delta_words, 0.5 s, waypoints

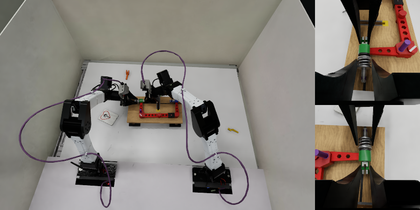R -71 883 503, -86 51 -3, -3 1 100, 16. L -129 879 500, 97 23 4, 4 2 -100, 28. Camera 984, 0 88 47, 100 0 0

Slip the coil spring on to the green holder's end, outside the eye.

R right 0 close 12 L right 3 tipaway 0 close 13
